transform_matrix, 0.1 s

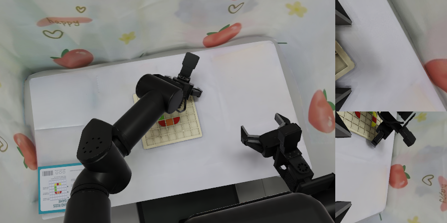R 264 -235 171, 83 10 -55, 13 -99 2, 107. L 465 -59 -7, 34 -23 -91, -57 -82 0, 107. Camera 218 62 961, 16 -4 -99, -21 -98 0
right matrix: 0.547 0.128 0.827 0.264 0.086 -0.992 0.097 -0.235 0.833 0.018 -0.553 0.171; gripper: 0.107
left matrix: 0.747 -0.572 0.338 0.465 -0.523 -0.820 -0.233 -0.059 0.411 -0.002 -0.912 -0.007; gripper: 0.107

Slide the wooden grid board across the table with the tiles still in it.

left matrix: 0.749 -0.572 0.335 0.454 -0.522 -0.820 -0.233 -0.049 0.408 0.000 -0.913 -0.008
